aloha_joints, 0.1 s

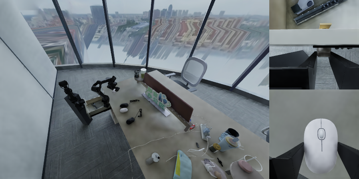R joints -3 68 45 -53 2 6, 226 -326 93, 24 -4 -97, -16 -99 1, 53. L joints -118 126 24 16 -23 -75, -34 102 -142, 31 -24 -92, -66 -75 -3, 18. Camera -640 -915 991, 72 23 -66, 31 -95 0
[-2.053, 2.191, 0.415, 0.282, -0.404, -1.307, 0.21, -0.053, 1.184, 0.785, -0.925, 0.028, 0.105, 0.62]

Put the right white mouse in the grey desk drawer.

[-2.053, 2.191, 0.415, 0.282, -0.404, -1.307, 0.15, 0.256, 1.195, 0.781, -0.911, 0.033, 0.126, 0.48]
